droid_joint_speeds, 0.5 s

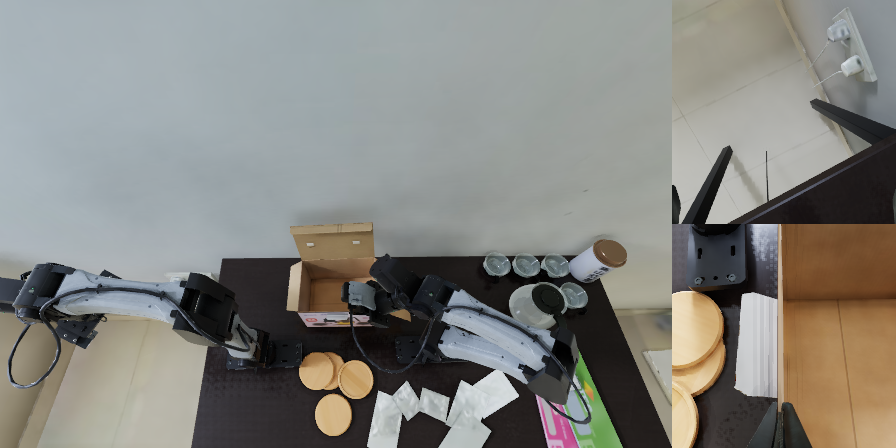R joints 55 46 35 -44 -23 -24, 74 -12 152, 0 66 -75, 100 -5 -5, 2. L joints 84 92 99 -84 11 19, 65 543 255, 21 20 -96, 89 -45 10, 98. Camera -162 47 1001, 50 -2 -86, -3 -100 1

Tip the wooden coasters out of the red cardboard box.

[0.01, 0.00, -0.23, 0.25, 0.01, 0.01, 1.00, 0.00, 0.00, 0.00, 0.00, 0.00, 0.00, 0.00]
